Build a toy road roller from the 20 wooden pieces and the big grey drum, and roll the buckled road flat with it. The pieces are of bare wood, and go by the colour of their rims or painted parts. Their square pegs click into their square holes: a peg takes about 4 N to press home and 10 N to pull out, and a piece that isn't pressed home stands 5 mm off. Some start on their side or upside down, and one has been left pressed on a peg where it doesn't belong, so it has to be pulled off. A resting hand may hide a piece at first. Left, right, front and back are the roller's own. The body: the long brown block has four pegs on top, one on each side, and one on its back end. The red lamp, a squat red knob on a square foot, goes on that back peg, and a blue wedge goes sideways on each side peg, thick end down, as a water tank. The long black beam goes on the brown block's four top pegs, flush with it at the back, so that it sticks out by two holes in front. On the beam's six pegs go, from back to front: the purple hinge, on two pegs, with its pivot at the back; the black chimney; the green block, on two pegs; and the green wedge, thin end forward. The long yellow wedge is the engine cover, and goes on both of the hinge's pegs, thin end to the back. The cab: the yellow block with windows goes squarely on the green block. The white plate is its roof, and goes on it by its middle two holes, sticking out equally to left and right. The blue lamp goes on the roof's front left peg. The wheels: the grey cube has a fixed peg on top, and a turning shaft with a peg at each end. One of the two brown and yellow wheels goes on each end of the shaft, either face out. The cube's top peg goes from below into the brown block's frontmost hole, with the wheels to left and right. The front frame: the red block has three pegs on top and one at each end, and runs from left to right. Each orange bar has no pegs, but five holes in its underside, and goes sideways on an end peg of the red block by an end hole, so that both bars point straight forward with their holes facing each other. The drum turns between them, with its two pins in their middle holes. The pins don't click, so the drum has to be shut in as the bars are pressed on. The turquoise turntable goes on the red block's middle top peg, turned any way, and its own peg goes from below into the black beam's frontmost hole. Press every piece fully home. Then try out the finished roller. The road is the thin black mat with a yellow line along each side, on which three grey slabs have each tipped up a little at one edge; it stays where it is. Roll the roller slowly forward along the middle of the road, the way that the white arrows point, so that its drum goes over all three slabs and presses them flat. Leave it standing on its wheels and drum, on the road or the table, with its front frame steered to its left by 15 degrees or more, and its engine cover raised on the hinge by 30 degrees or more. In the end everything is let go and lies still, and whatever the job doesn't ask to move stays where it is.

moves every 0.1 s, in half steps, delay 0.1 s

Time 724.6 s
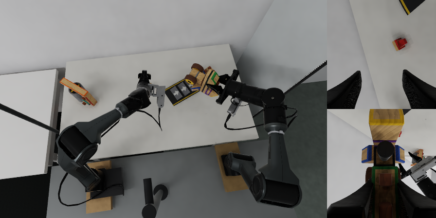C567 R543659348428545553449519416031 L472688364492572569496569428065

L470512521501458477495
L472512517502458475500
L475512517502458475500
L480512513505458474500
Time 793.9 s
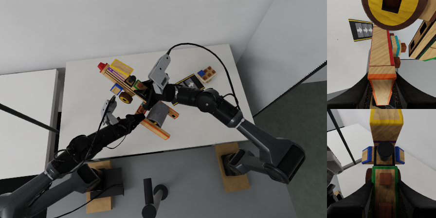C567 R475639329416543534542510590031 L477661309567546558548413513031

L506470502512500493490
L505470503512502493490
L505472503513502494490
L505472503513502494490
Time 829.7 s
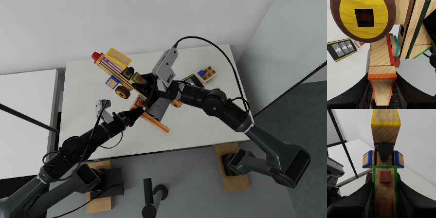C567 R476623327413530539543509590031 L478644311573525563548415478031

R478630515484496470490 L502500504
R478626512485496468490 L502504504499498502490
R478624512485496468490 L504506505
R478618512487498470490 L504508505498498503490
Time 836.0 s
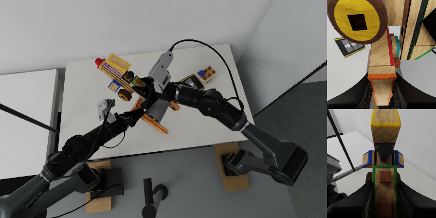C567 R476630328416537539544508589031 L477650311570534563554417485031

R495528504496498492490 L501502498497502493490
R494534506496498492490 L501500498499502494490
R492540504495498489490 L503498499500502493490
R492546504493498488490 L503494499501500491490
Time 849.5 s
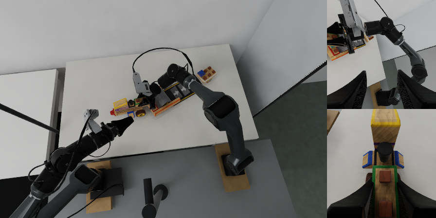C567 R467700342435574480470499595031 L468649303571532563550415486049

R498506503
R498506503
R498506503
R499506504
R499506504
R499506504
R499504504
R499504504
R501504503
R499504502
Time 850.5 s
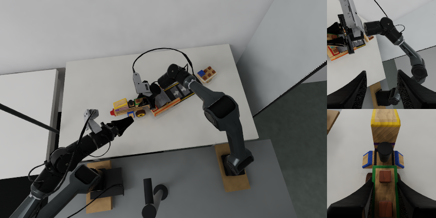C567 R466700342435573480470499595031 L468649303571532563550415486049

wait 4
R500506500
R503512499
R503514499
R503516499
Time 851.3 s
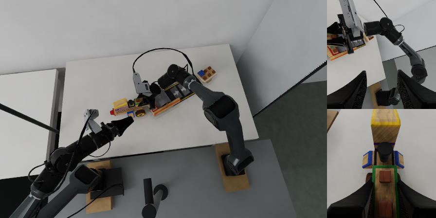C567 R466701342434573481470498595031 L468649303571532563550415486049

R503514499
R504514501
R506514499498498496519
R506514499498498496519
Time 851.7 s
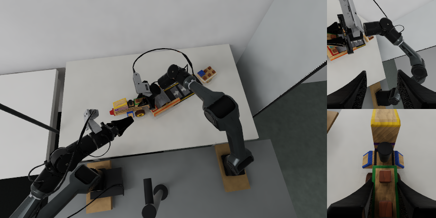C567 R466701342434572481470498595033 L468649303571532563550415486049

R504514501499498497516
R508518498
R509520497499498494500
R508518498499498494500
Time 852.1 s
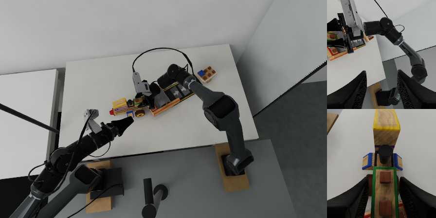C567 R465700342433572481470497595049 L468649303571532563550415486049

R508518498
R518492502
R528464504
R534442506497500501500
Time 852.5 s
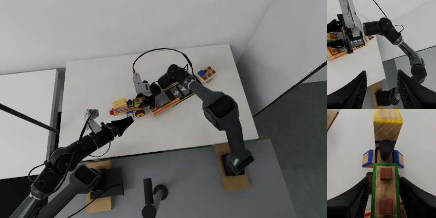C567 R467701343434573480470498595049 L468649303571532563550415486049

R536422504498500506500
R523422498494498520500
R512432493490496529500
R500444493489498538500
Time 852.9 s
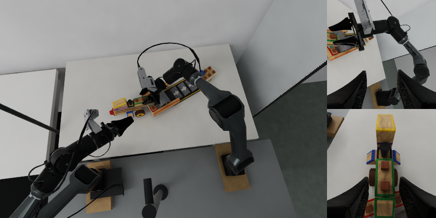C567 R472691344430568478470500595049 L468649303571532563550415486049

R494450494489500543500
R497458501484508521500
R501464506478516497500
R506470509472522481500
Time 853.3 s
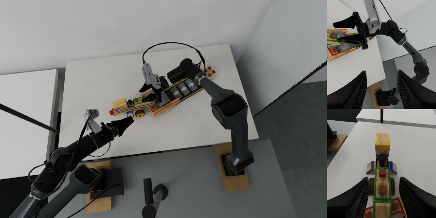C567 R471688345422558477473501596049 L468649303571532563550415486049

R511472512473526475500
R513474516474528473500
R514476519477530473500
R515480522479534474500
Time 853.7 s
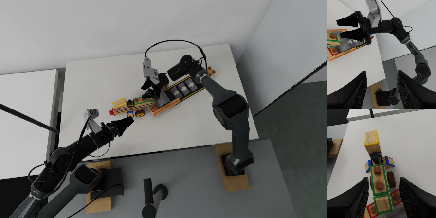C567 R473686348427566480489517598049 L468649303571532563550415486049

R516484523480534475500
R518490524482536476500
R517494525483536475500
R518498527485538476500
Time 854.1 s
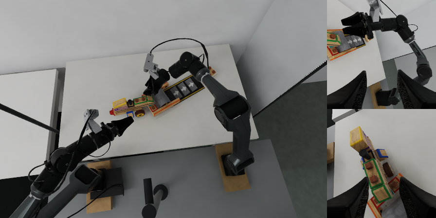C567 R476686352435574485512530595049 L468649303571532563550415486049

R520500528487538477500
R523504527489538476500
R525506528491538477500
R525508528493536478500
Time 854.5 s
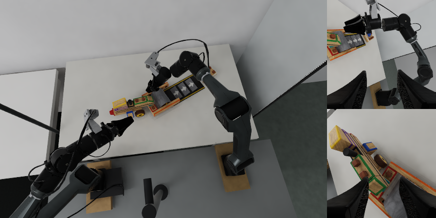C567 R481688356445582489537537586049 L468649303571532563550415486049

R523506527495532482500
R518504527500528486500
R510496521506518492500
R507494519507514493506
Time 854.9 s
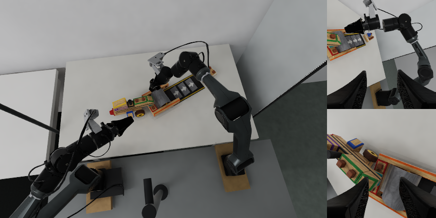C567 R485692358453588491556538574049 L468649303571532563550415486049

R508494520507512493506
R510496521507514493500
R512496522507514493500
R512496522508514491500
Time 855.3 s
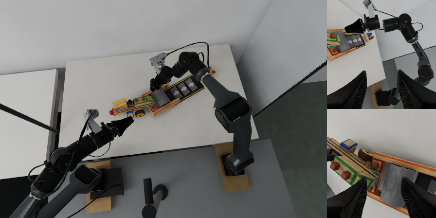C567 R487693359456589492562537569054 L468649303571532563550415486049

R510494521509512494500
R505492518511508495500
R502488516511504498500
R500488514513500499500
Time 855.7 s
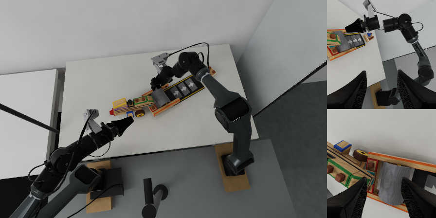C567 R488694360458591493567536565054 L468649303571532563550415486049

R498488513513500499500
R498488513513500499500
R498488513512500501500
R498492513509500501500
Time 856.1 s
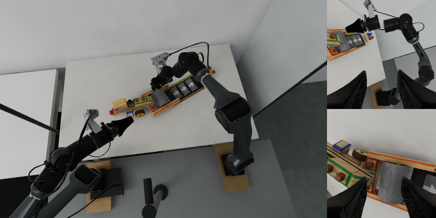C567 R488693360459591495567534566054 L468649303571532563550415486049

R498494513506500502500
R499498509
R498498506
hold
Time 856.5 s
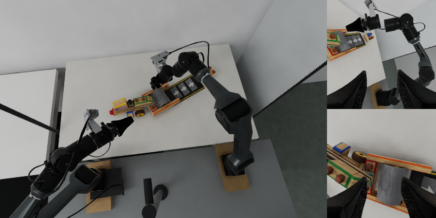C567 R488692361459591497567532567054 L468649303571532563550415486049

hold
hold
R514510512497516493500
R527518520494530487500
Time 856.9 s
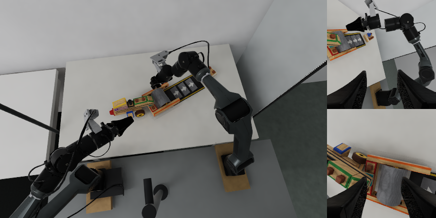C567 R488692362459591498567532567054 L468649303571532563550415486049

R537520527492542483507
R542522528492546480507
R545520527494546480507
R546516528496546481500
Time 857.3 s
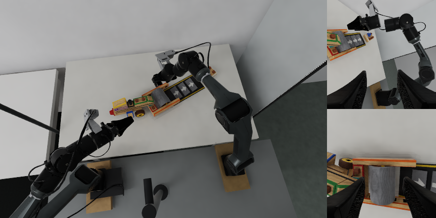C567 R494695366468595503582527550062 L468649303571532563550415486049

R548514529499546483506
R551510531502548482500
R554508531504548483506
R556504532507548483500
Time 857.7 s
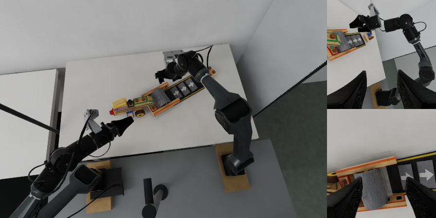C567 R500697371478597509594519527069 L468649303571532563550415486049

R557502533508548484505
R559502534509548482500
R562500534511548483506
R563500532511548483505
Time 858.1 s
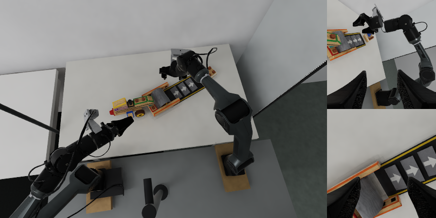C567 R507697375488598515599512502075 L468649303571532563550415486049

R566502531514548483506
R569504529514548483500
R573508524515548481500
R573508524515548481500
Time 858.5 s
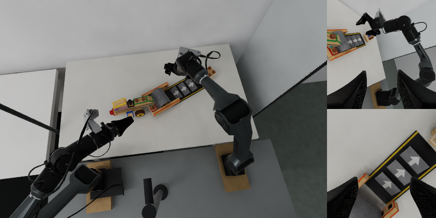C567 R515698379498598521597507476081 L468649303571532563550415486049

R574508522516548479500
R577510522517548478500
R576516516515542477500
R576520512514538476500
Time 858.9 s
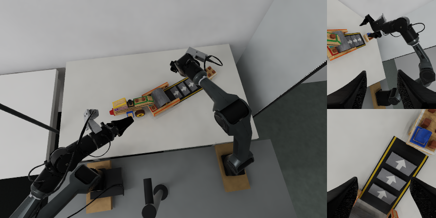C567 R524700381511596526586504449082 L468649303571532563550415486049

R568520509513530477500
R561516509512526479500
R558514510512522479500
R557512511511520476500
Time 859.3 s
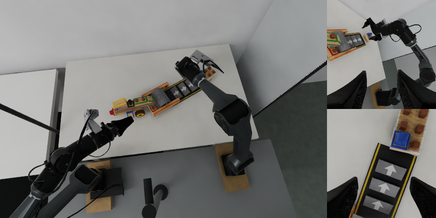C567 R530702381518595527578503437082 L468649303571532563550415486049

R557512511511520476500
R558512510512520474500
R563510510512520474500
R564510511512520474500
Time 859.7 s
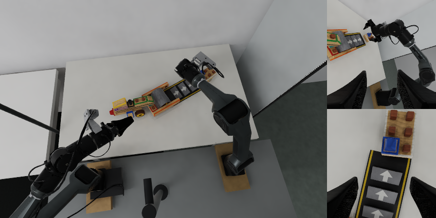C567 R534704381524593528570504428082 L468649303571532563550415486049

R554506512511512476500
R552502515508508477500
R551500517507504478500
R554500519505504477500
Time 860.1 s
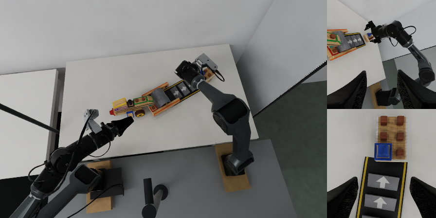C567 R537705382528592529565505424082 L468649303571532563550415486049

R557500519505504477500
R557500519505504477500
R557500519505504477500
R554498516505504477500
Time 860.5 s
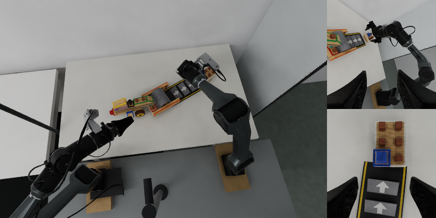C567 R540705383529591530563505422082 L468649303571532563550415486049

R549498513504502479500
R546498511504502479500
R541498510503502478500
R541498510503500478500
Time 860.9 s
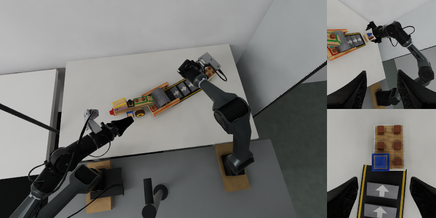C567 R541705384529591530562506422082 L468649303571532563550415486049

R541496510503500478500
R539494509504500479500
R536494507503500481500
R529496507503500485500
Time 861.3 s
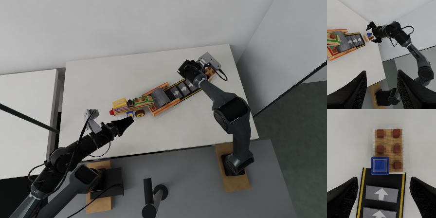C567 R543705385532590531563504422082 L468649303571532563550415486049

R521496504502500489500
R513496502500500493500
R508498498
R504498498
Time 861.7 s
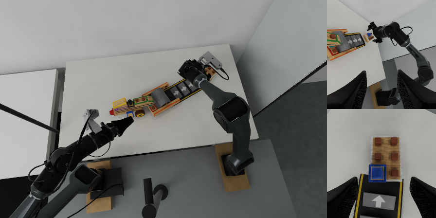C567 R545705385537587532563502422082 L468649303571532563550415486049

hold
hold
hold
R504520505
R511538509
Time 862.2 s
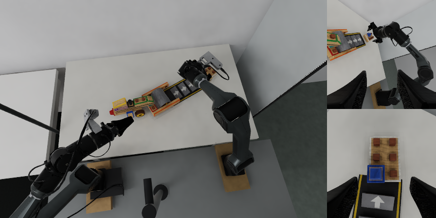C567 R546705385537587531563501422082 L468649303571532563550415486049

R511542509
R506542513
R501534513
R501528513
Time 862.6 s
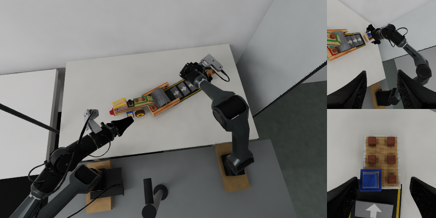C567 R548711386539587530563499422082 L468649303571532563550415486049

R499524512
R498518511
R497518508
R497518508
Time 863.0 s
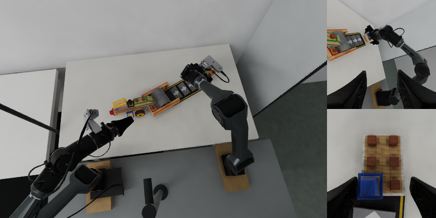C567 R549715387539587530563500422082 L468649303571532563550415486049

R497518508
R497514505
R497510505
R495508504
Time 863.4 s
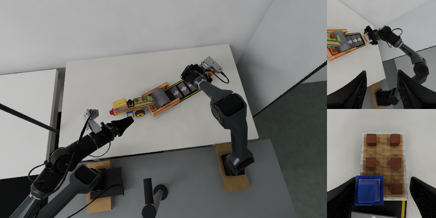C567 R550717388539587531563500422082 L468649303571532563550415486049

R495506504
R495504504
R495504504
R495502504
